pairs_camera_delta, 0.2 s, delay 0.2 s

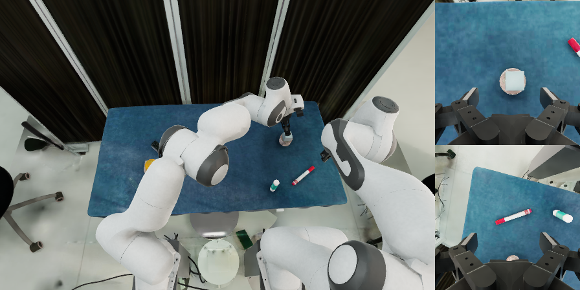R 447 43 976, -1 46 89, -95 27 -16, 85. L 325 -90 1209, 34 42 84, 6 88 -46, 84. Camera 1160, 1 -47 -88

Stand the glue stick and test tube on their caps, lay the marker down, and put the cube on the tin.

R: rotation rx=+0.0 ry=+0.0 rz=-0.1 grip=-1 | L: position x=-9 y=+8 z=-8 rotation rx=-0.6 ry=-0.4 rz=+0.2 grip=+1
